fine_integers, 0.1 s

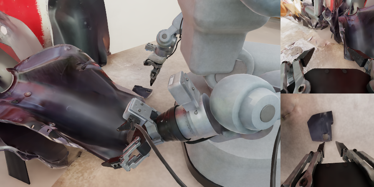R 134 -409 75, 19 -8 -98, -40 -92 0, 37. L 304 331 376, 79 -22 -57, -26 -97 1, 101. Camera 246 652 750, -3 -82 -58, -100 4 0
13400,-40854,7548,30187,-6327,3127,3654,30429,33107,37580,26554,-3474,13822,10140

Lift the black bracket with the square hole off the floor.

13468,-40973,7417,30177,-6321,3113,3633,30429,33107,37580,26554,-3474,13822,10140
